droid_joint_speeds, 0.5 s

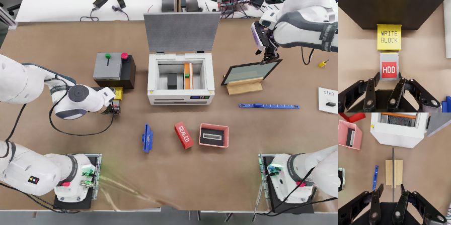R joints 30 -4 -13 -128 -2 124 -80, 490 -382 244, -3 -1 -100, 99 14 -3, 55. L joints -22 7 7 -166 55 181 -70, 302 375 24, 13 -1 -99, -3 -100 1, 56. Camera -14 35 938, 32 2 -95, 0 -100 -2

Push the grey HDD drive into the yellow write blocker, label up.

[0.00, 0.00, 0.00, 0.00, 0.00, 0.00, 0.00, 0.35, -0.10, 0.07, 0.10, 0.07, 0.12, 0.00, -0.14, 0.82]
